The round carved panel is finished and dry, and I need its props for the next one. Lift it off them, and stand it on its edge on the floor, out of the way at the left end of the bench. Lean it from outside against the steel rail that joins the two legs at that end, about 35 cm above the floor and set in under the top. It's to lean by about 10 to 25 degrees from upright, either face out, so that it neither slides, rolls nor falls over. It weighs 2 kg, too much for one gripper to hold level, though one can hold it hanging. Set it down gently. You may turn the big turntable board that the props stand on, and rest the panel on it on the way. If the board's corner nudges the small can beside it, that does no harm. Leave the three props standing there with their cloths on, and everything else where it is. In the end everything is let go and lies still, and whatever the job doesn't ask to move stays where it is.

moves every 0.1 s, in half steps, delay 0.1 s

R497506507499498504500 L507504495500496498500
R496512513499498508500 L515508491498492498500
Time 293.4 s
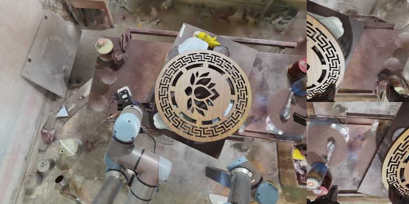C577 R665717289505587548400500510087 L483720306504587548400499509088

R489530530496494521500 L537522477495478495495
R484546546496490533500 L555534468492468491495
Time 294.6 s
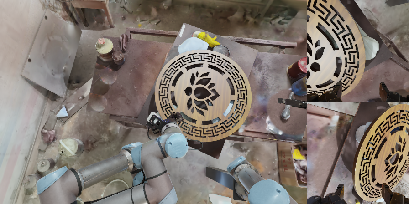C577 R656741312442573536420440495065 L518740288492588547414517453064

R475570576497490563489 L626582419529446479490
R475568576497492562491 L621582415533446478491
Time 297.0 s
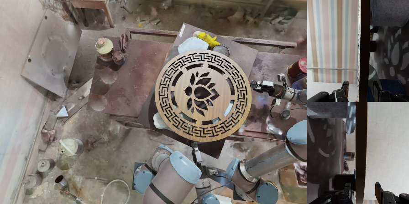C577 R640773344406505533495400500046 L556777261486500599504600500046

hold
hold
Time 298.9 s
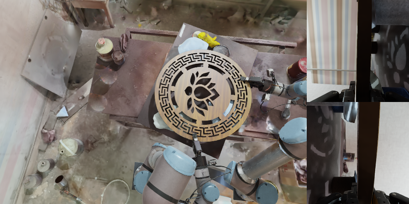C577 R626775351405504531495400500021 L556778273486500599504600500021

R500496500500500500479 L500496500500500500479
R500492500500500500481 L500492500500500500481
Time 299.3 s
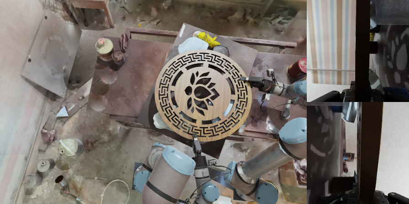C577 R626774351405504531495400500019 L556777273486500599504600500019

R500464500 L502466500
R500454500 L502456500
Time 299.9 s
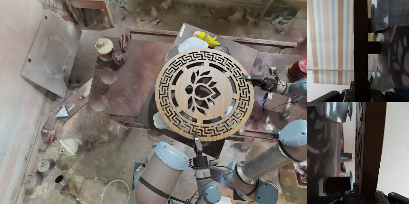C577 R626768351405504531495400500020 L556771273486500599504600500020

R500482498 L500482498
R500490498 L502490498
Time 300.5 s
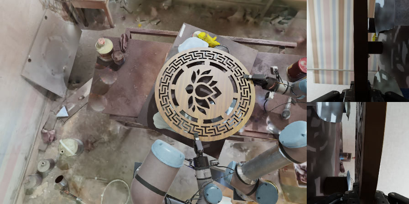C577 R626765351405504531496400500020 L556768273486500599504600500020

R506498499498500502490 L504490499498500502490
R511498496499500504490 L506482499497500505490
R525496492494504511490 L512452498494504511490
R540496487491506520490 L516424499491506518490
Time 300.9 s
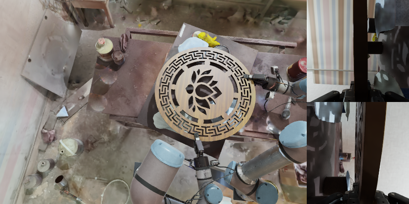C577 R627765351405503531497400501020 L557767273486501599503600500020

R555494476487510529490 L525384502487510529490
R566492470484514537490 L529352503484514535490
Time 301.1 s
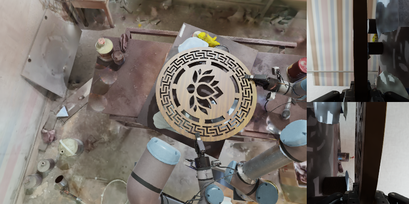C577 R629764350405500532501400503020 L558762272487502599499600497020

R568488459481518542490 L532324507481518542490
R567484452480522546490 L530306511480520546490
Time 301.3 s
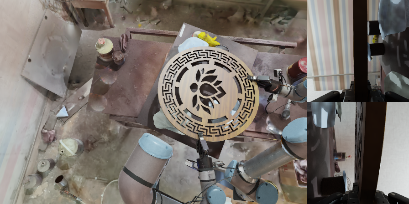C577 R633764348407494535509401506020 L560752272490505599491599494020

R557480445478524549490 L527294517478522549490
R548478439478526549490 L522288522478524549490
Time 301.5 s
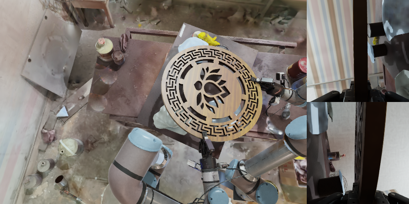C577 R636763345408488538517402509020 L562743273493508599483598491020

R533474433478528549490 L515288528478526549490
R520470431478528547490 L508290531478528547490
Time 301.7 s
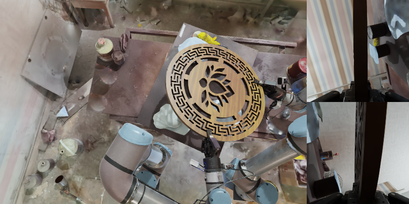C577 R639761340413479545530405513020 L564728274498513599470594487020

R502466431477528545490 L498298535479528542490
R489464429477528541490 L493306538479526540490
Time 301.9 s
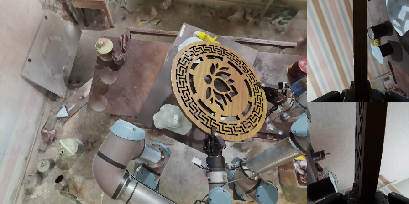C577 R640759336418473551540409515020 L565715276502518598460590485020

R473462430476528539490 L483316540478526536490
R461460432476528535490 L475326543478524534490
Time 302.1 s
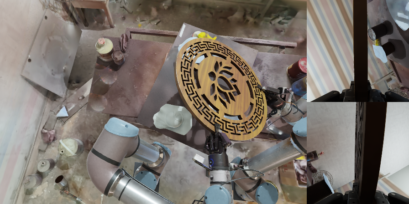C577 R639757333422469555546413517020 L565707277505521598453587483020

R448458434477526532490 L465336543479524532490
R438456436477524529490 L459342544479524528490
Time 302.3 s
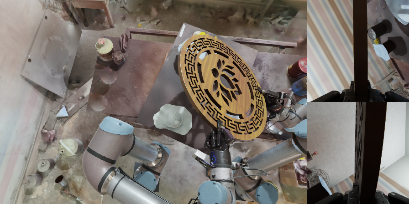C577 R637754329428467561554418518020 L564696280508526596446582482020

R426454436476522527490 L451350543478522526490
R416454438476520525490 L443356545478520522490
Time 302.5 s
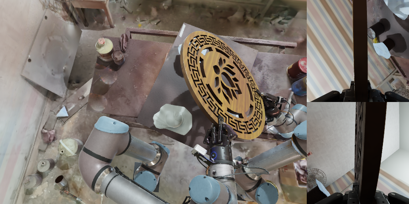C577 R633752325434465566560422519020 L561687282511531594440577481019

R404454440476518523490 L433362544477518520490
R394454442475518521490 L423368546477518518490
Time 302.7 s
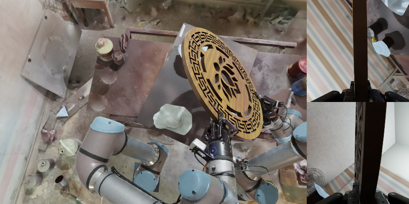C577 R628749321438465571564426520020 L558678285513537592435573480020

R384456443475516519490 L411376546475516517490
R374456445475514519490 L403382548474514515490
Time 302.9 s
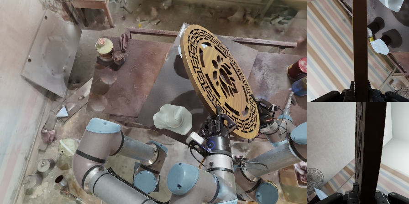C577 R620745316443467575569431522020 L553668288514543589430568479020

R365458447473512517490 L391392548472510513490
R355460449470510515490 L382398547472508511490
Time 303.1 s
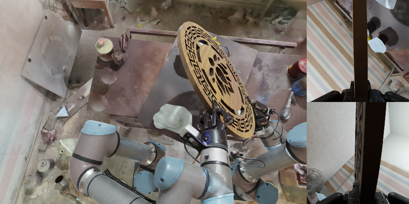C577 R614743314446468578572434523020 L548663291515547587427565477019

R347464450470506513490 L376410544472506511490
R343468453469504510490 L372418543471504509490
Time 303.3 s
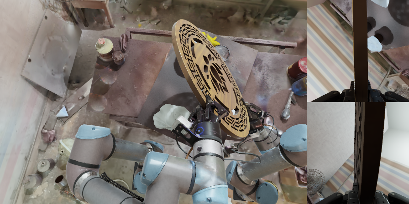C577 R605740311448470580575438525020 L541657294515553584425561474019

R340474455469500508490 L371432541473502509490
R338478456471498507490 L371440539473498507490
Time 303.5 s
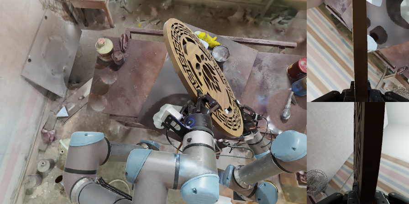C577 R593737308450475583577443529020 L531651297514560579423557470019

R334482458470496505490 L368450536473496507490
R332484459470494505490 L366458536473494507490
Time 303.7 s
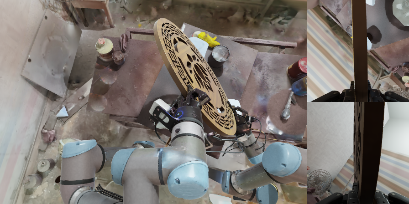C577 R583735305450479584578446533020 L523648299512565575422553466019

R328488459470492505490 L364466534472492505490
R327490462471490507490 L362470533472490505490
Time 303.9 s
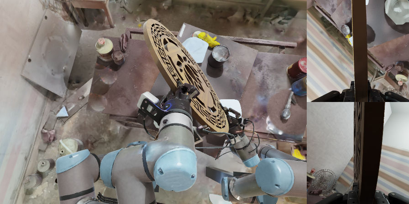C577 R575735304449483584578449537020 L516646301510568572422550463019

R320494461471488507490 L358478533472488505490
R316496460471486507490 L353482532473486507490
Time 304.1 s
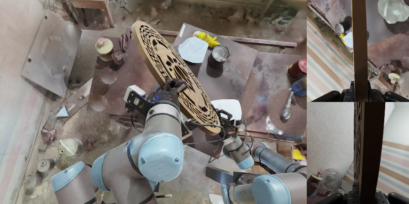C577 R562734301447489584578454543020 L506644303506574567422546457019

R306502457469484510490 L344490534469484508490
R295508455468482512490 L335494533467482510490
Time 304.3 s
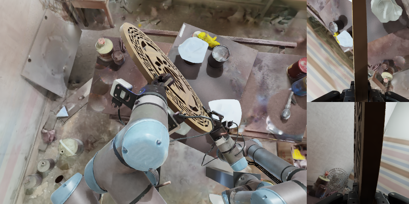C577 R554734300445492583577457547020 L499644305504577564422542453019

R286516451466478514490 L329504532466480512490
R277524446465476518490 L325512531464478515490
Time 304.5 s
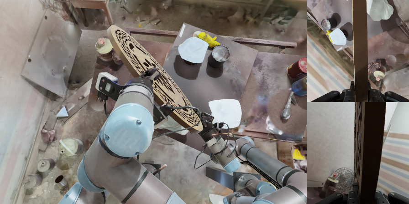C577 R539735297442498581576463554020 L486643307498582557424536446019

R276534440463476521490 L331522530462476517490
R275540436461474523490 L336530527461474521490
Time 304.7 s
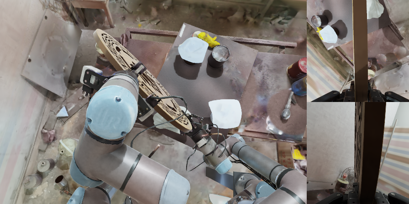C577 R529736294438501579575469559020 L478644309494585552425530441019

R293544435464478525490 L356536524463476521490
R310546434466480524490 L374540520465478522490
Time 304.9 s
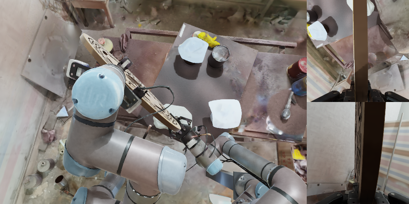C577 R512739290433505574572480566020 L466646311486589542428520434019

R341542441470484524490 L401540516469482522490
R367538447475486521490 L423538512475486519490
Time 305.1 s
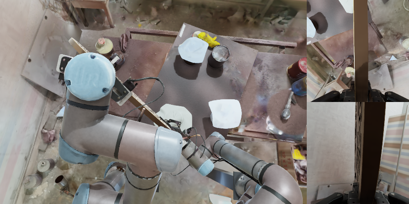C577 R501742286430507571570488570020 L459649312480591535430511430019

R401528457481490518490 L447530509480490516490
R429520468486492515490 L465524506486494511490
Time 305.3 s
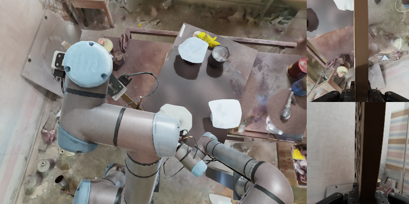C577 R493745283428508569569495573020 L454651313475592530432505427019

R456510479492496510490 L478516504491496508490
R476504488495498507490 L488510502494498503490
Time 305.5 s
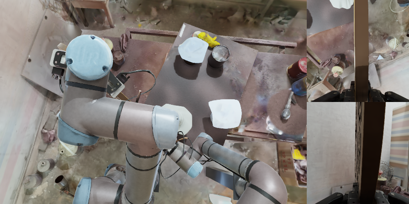C577 R489746281427508567568498574019 L452652313473592527432501426019

R487500494 L494506501
R494498499
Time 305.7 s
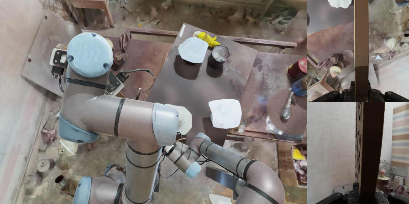C577 R488747280426508567567500574019 L452652313472592526432500426019

R498496500
R498496500
